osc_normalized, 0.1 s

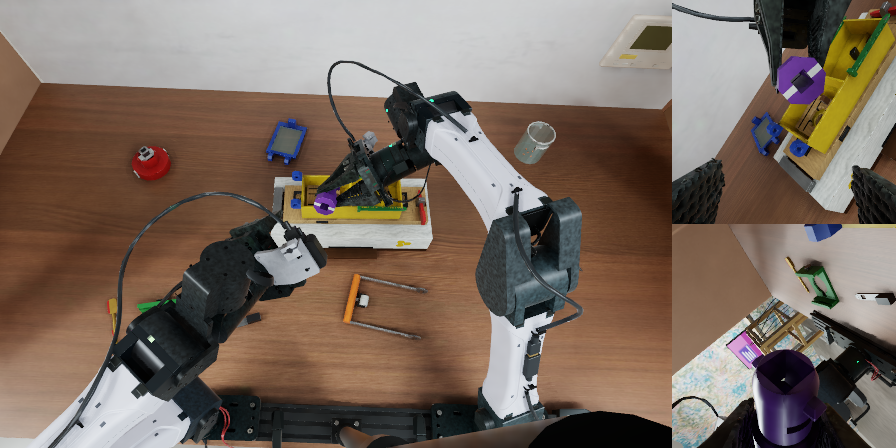R 333 40 222, -31 86 -41, -42 -51 -75, 28. L 243 102 254, 83 -38 -40, -55 -52 -65, 61. Camera -32 33 836, 45 0 -89, 3 -100 2

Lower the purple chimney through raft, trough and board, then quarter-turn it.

[-0.019, 0.036, 0.001, -0.005, 0.026, 0.001, 1.00, 0.000, 0.000, 0.000, 0.000, 0.000, 0.000, -0.38]
